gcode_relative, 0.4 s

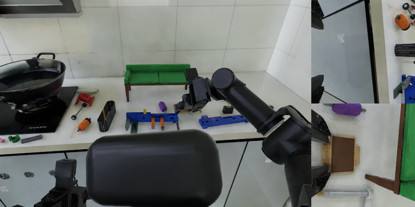R 683 -185 11, 61 5 -79, 7 -100 0, 43. L 378 221 -58, 81 -13 -57, -16 -99 -1, 82. Camera -67 20 562, 83 -7 -55, -8 -100 0

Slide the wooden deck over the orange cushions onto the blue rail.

T1 G91 G1 X-3.2 Y2.7 Z26.8 A0.1 B0.0 C0.0 S0.0
